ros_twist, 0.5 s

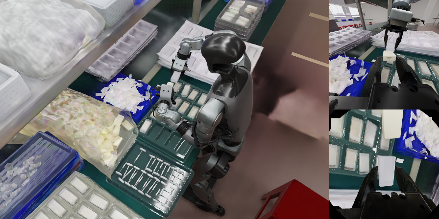R 295 -121 94, 6 41 -91, 96 23 16, 37. L 267 -10 125, 36 -92 -14, -93 -36 -4, 28. Camera -164 703 1070, 32 -51 -80, -84 -54 0

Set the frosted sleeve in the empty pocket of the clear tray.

right_twist: {linear: {x: -0.008, y: 0.020, z: 0.005}, angular: {x: 0.00, y: 0.00, z: -0.01}}
right_gripper: {position: 0.000}
left_twist: {linear: {x: 0.000, y: 0.000, z: 0.000}, angular: {x: 0.00, y: 0.00, z: 0.00}}
left_gripper: {position: 0.000}
